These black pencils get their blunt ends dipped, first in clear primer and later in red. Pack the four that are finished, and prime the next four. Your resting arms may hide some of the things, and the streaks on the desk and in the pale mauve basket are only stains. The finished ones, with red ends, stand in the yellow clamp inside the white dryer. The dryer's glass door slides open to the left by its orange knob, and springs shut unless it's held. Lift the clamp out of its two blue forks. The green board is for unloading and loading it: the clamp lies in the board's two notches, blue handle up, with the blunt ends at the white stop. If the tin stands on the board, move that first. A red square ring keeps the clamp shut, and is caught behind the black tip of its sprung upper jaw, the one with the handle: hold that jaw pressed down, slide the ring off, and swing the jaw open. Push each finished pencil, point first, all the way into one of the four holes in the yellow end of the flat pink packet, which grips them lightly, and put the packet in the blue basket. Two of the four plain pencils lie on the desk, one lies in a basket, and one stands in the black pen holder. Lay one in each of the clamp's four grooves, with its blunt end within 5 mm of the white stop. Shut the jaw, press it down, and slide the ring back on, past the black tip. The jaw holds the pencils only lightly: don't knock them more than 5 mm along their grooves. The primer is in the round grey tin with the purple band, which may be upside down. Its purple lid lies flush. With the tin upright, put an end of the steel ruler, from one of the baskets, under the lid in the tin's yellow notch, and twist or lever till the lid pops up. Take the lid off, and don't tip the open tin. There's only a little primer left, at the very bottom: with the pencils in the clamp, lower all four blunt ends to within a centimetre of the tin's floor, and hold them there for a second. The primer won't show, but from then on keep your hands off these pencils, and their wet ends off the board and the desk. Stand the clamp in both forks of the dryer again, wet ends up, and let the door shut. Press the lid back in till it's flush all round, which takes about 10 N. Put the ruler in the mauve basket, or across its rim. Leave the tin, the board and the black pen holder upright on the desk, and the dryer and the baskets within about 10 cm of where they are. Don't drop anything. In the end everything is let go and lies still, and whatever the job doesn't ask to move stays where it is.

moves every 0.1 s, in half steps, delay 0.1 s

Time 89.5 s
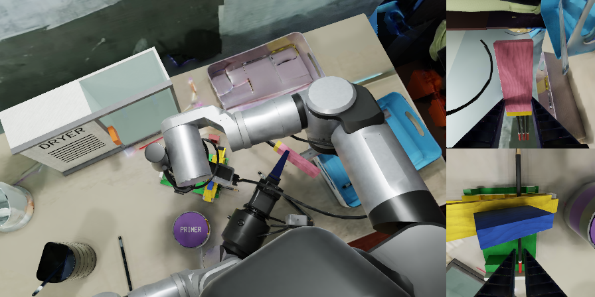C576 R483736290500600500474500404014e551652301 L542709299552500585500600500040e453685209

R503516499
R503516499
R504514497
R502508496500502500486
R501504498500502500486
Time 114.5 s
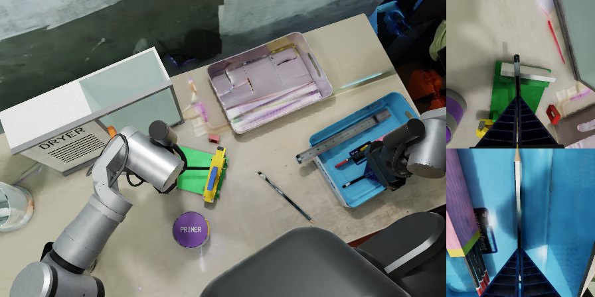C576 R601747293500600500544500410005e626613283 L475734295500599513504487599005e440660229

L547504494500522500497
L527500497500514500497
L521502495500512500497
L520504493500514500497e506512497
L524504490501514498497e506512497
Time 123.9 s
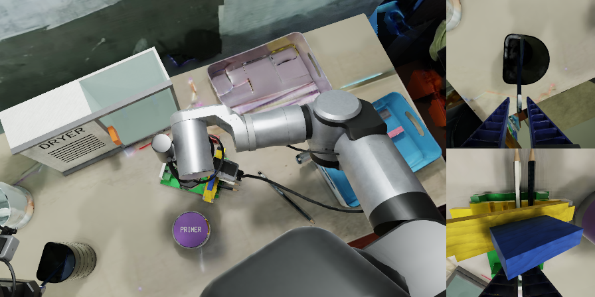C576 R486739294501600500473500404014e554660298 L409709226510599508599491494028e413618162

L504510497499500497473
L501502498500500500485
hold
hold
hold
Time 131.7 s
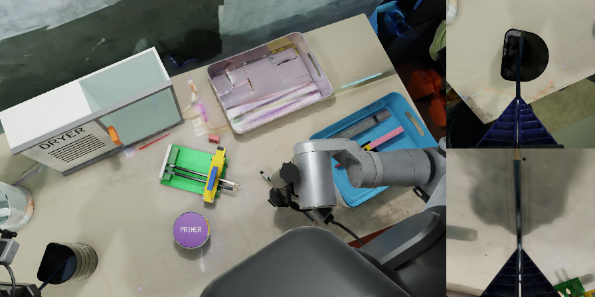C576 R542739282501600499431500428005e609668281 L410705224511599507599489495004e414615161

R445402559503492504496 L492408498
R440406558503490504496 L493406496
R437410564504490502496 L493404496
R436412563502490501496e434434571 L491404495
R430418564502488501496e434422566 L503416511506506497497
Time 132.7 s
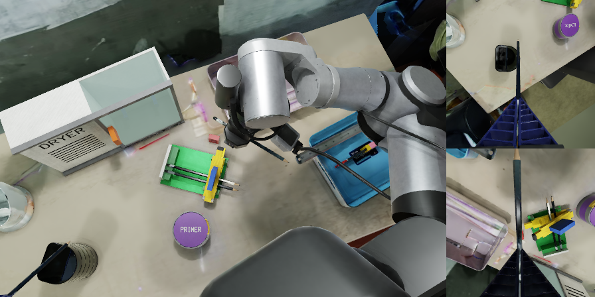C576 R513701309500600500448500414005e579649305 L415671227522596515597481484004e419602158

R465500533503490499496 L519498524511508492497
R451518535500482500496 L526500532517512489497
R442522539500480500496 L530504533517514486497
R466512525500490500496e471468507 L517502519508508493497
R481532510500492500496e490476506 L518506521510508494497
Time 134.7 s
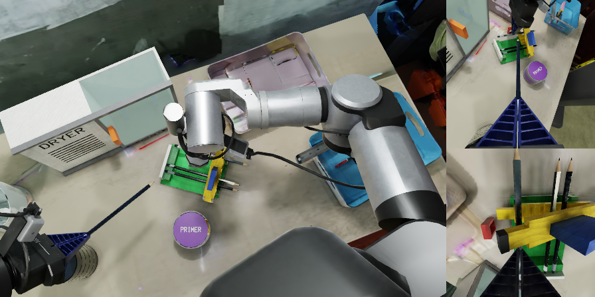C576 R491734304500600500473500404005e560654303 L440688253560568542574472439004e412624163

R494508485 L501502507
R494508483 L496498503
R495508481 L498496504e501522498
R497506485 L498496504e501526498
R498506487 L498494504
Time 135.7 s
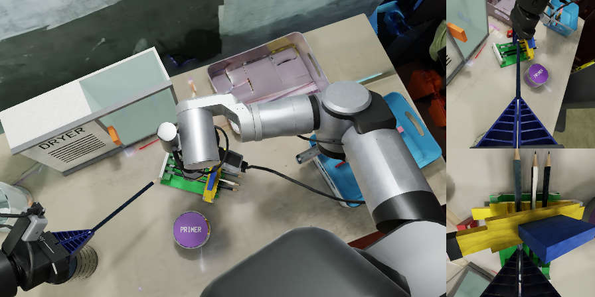C576 R488736298500600500473500404005e557657301 L441690254561567543574473438004e413631162

L498494504
L496496503
L496498503
L496496503
L498496504
L498496504
L498496504
L498496504
L498496504
L499496502
hold
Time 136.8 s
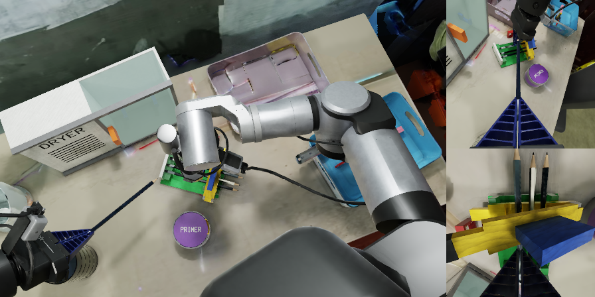C576 R488736297500600500473500404005e557657301 L441690255561566544574473438004e413633162

hold
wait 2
R498508499500498500496
R494516499
R491514500
R490510501
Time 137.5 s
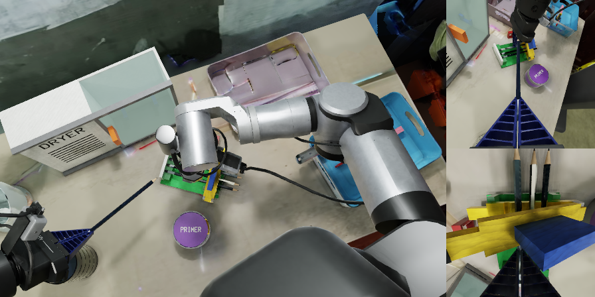C576 R487738297500600500474500403005e556657300 L441689255561566544574473438004e413633162

R492504502499498502514 Le502516501
R496500503499498502508 Le502516501
R497498501500500500505
hold
hold
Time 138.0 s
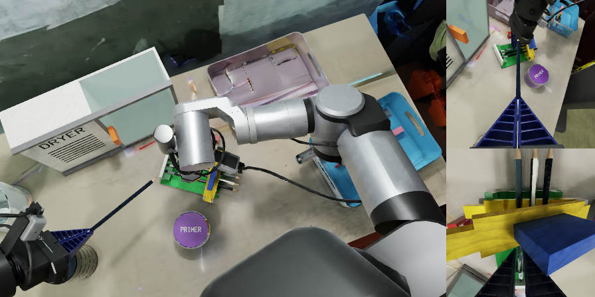C576 R486739297500600500475500403013e555658300 L441689255561566544574473438004e413635162

hold
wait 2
R506470501499496502513
R513442501499490502513
R507448504501490503508
R508448498498486504500
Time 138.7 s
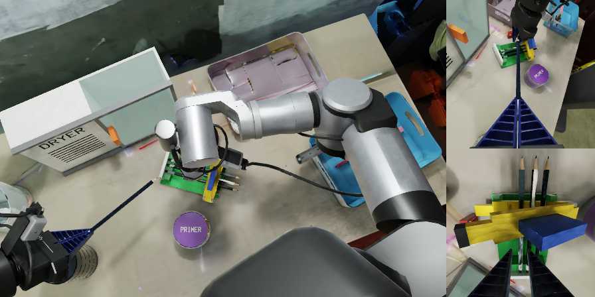C576 R488731297500600500479500402025e558654302 L441689255561566544574473438004e413636162

R516438495498480504500 Le502518501
R516428500500476504500 Le504522502
R511428492497472505500
R505426491496468507500
R500448496499478506500
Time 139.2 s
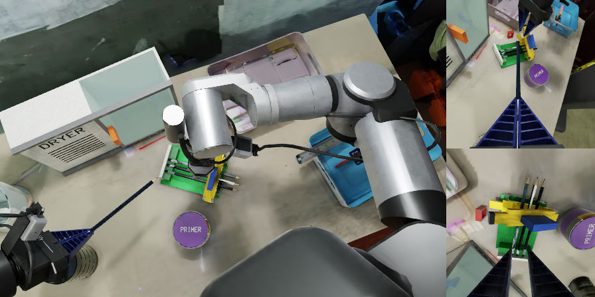C576 R492715295497600496502496400025e562647306 L441689255561566544574473438004e413638162

R498448495499476506500
R499438486497468505500
R497454494500480504500 Le503518504
R494460490500480504500e501466507 L524506515502504496497e502538517
R494450483499470506500e500458509 L550512534504508493497
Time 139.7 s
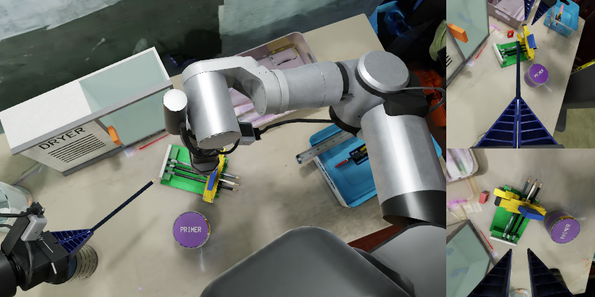C576 R491704293494600493521495402025e563641308 L441690255561566544574473438004e414640163

R491458491501478507500 L543508526503508495497
R492464486499478506500 L541508525503508495497
R487456479499470506500 L551512533505508496497
R487464486499478506500 L540510527503506495497
R481470480499478506500e486472501 L543508526503506495497e509536530
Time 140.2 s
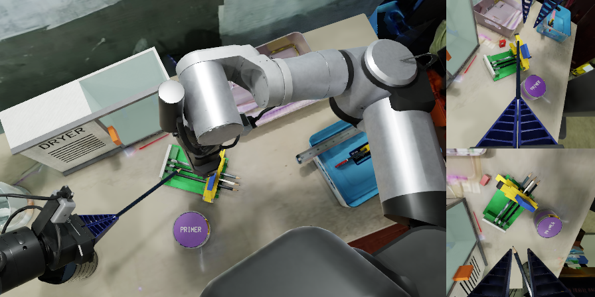C576 R489693288491599491544495410025e561634309 L453693262567561542568471433004e414649170

R474468472499472506500e478468499 L550514534504508493497e513546539
R478476481502480505500 L541508525503508495497
R490492492501492503500 L535508524502506496497
L540510527503506495497
L541512525503506495497
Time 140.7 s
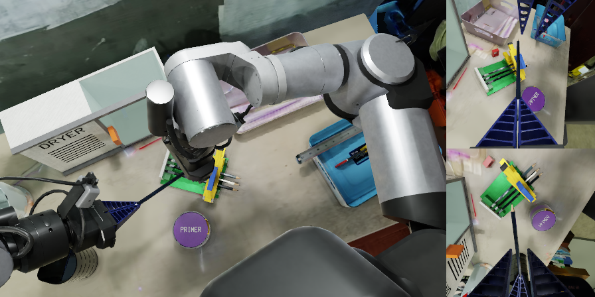C576 R485688284489599489557497418025e558630308 L463695269572557539563470428004e416656178

Re504486502 L522506514
Re504482502 L518504512503502499497
L520504513502504496497
L523504513
L515504510501502498497
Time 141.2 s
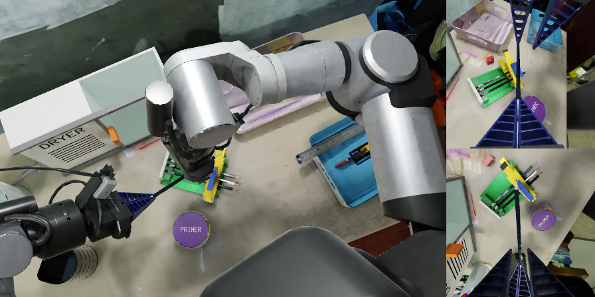C576 R485688284489599489557497418025e559628309 L470697273575554538560469426004e418660183

L513504509
L511504509501502498497e509514512
L510504508e509514512
L507502508
L508502507501502498497
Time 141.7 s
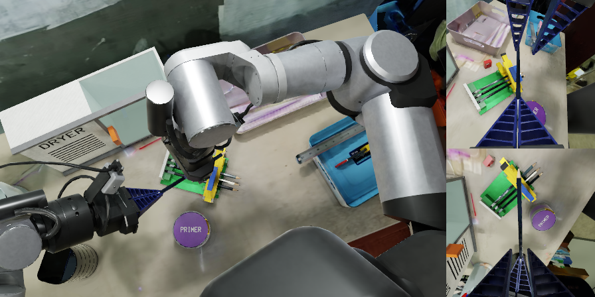C576 R485688284489599489557497418025e559628309 L473698275576553537558469425004e420663186

L508502507
Re502490501 L504502502
Re502490501
hold
hold
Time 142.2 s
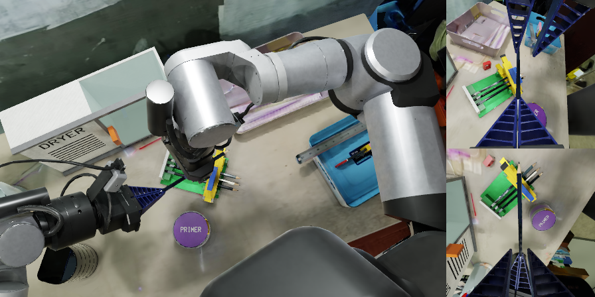C576 R485688284489599489557497418025e559627309 L474698276577552537557469424004e420664186

hold
R499518497
R498532495497500501500
R499538493
R498530495
R498520495
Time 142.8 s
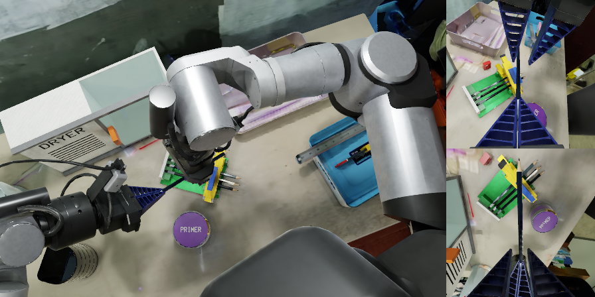C576 R484693284488599488557497418025e559629309 L474698276577552537557469424004e420664187

R500516496
R499516497
R499518497
R499516497
R499516497
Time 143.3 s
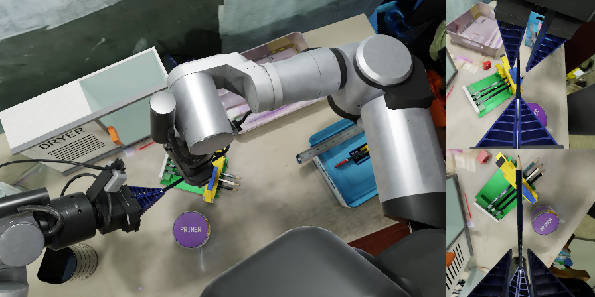C576 R484697283489599488557496418025e559631308 L474698276577552537557469424004e420664187

R499516497
R499512497
R499506497498500499475
R501502498498500499475
R501502498498502499487
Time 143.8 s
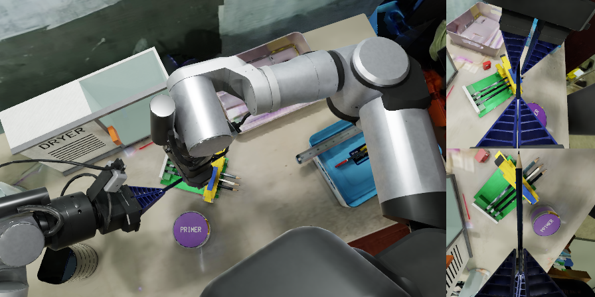C576 R484699283489599487557496418004e559632308 L474698276577552537557469424004e420664187

hold
hold
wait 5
L501498503500500500521
L502498501500500500521
L500500500500500500515
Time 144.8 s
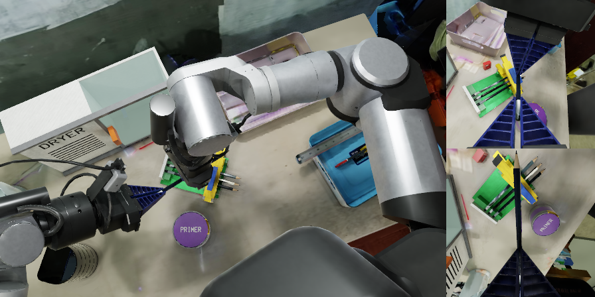C576 R484699283489599487556495418004e559633308 L474698276577553537557469424015e420663187

hold
hold
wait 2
L475488488500496500500
L450476479499494502500
L454478484
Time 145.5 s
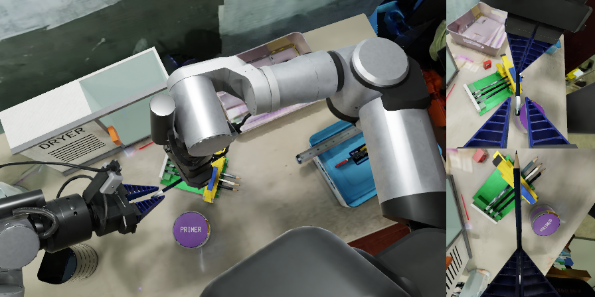C576 R484699283489599487556495418004e559632308 L471696274576553537558469425023e419662185

R509476516502512496497 L477502496496488503507
R517454535501524494497 L486524504493480505507
R512450536502522496497 L492524502494482506500
R514472540503528495497 L501512498466468483500
R520488546504534493497 L502504496435448460500
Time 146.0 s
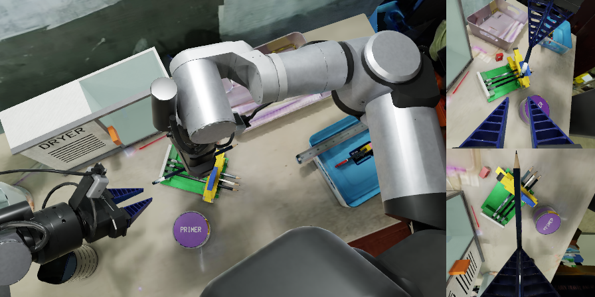C576 R487693288491599489543494410004e561628309 L466698274570556544569463438030e418660180

R526506553504538493497 L499500502428442453500e501500507
R526522553502538492497 L496500503428442456500e502502505
R525540550502536492497 L499498502432444458500
R524550548504536493497 L499500502435446460500
R519540531503524495497 L499502502455464473500
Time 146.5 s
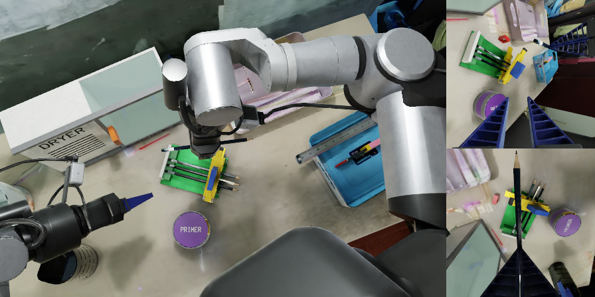C576 R493697301495600495511495401004e565628310 L466698274570556544557419514030e417659180

R517544528500520496497 L498502499462470477500
R515554531502524496497 L497500501456464471500
R521564532503526495497 L497502501451462468500
R517566528502520496497 L499502502452462471500
R514570524501518498497 L499500502454462472500
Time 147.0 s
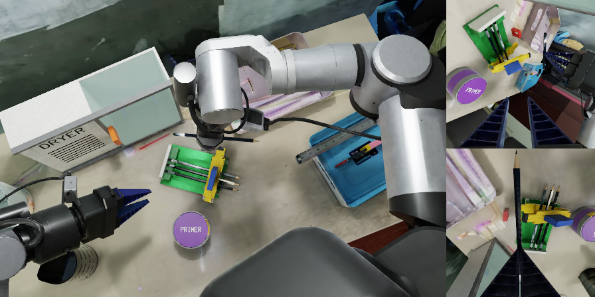C576 R497712310498600499488498401004e567634309 L466698274570556544517427566030e416657179

R513572521500518496497 L501500498455464473500e501502494
R511548513499512497497 L501500498471476482500e502506496
R500548500501510498497e493536492 L502498501467472477500
R489562494503512499497e485546490 L502498501451460468500
R488564484498510499497 L501502498454464472500
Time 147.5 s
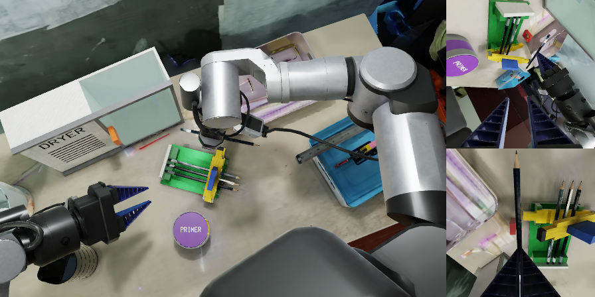C576 R498725313499600500477500403004e567641308 L466698274570556545482453587030e416656178

R485546478 L501500498455466473500
R480532471 L500500500455466473500
R479526468 L500500500462470477500
R487520479 L502498501471476482500
R491516479 L503500499487488491500
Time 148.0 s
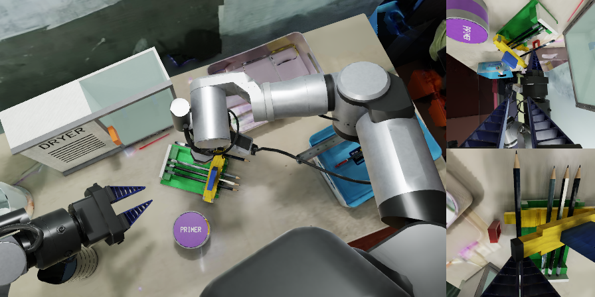C576 R493735306500600500474500403004e561648305 L465698274570557544447499585030e415652177

R493512480
R495510481
R496508486
R497506489
R497504489
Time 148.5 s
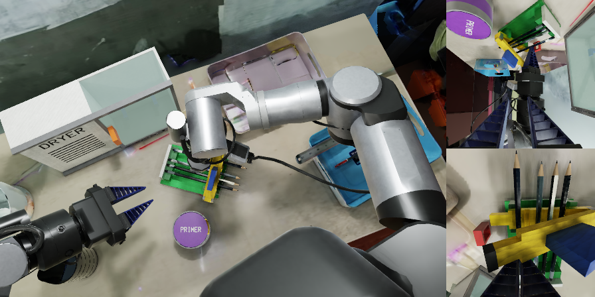C576 R492737303500600500474500404004e559650305 L466698274570556545446501584030e414652177

R495504488
R496504486500498500497
R497504489
R500502496
hold
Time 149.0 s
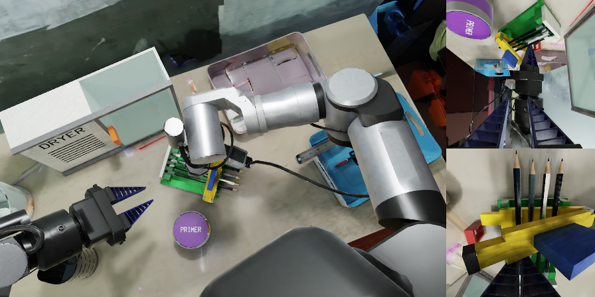C576 R490737300500600500474500403004e558650304 L466698274570556545446501584030e414652176

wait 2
R500506500
R499510502
R495508502
R490506501
R492504502500502500514 L520518513486494501500
R495500502502502501509 L541536525471488502500
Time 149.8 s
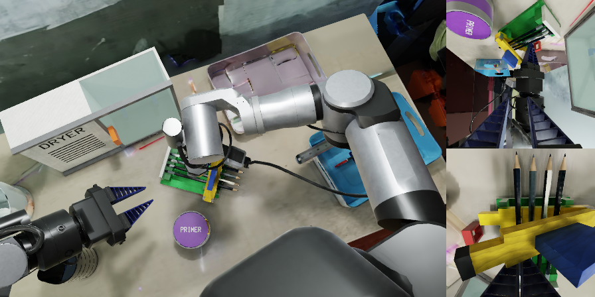C576 R490739301500600500474500403005e558651304 L466699274569557544444503583030e414652178

R497500501502500501505 L539524520480494503500
L537524520480492503500
L544536529473486503500
L541526521481494501500
R492470502 L538524519484492505500
